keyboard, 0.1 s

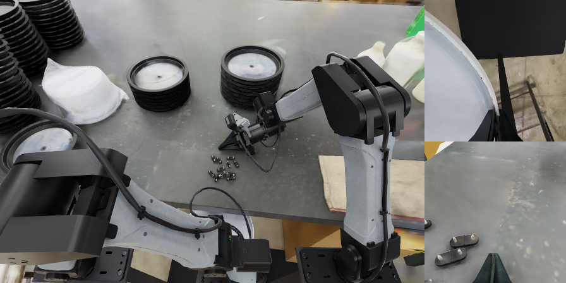R 24 558 395, -90 38 -19, -20 2 98, 0. L -5 624 71, -1 100 -1, -17 -1 -99, 4. Camera 577, -1 80 60, 100 2 0

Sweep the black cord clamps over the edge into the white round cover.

L> s1 x4
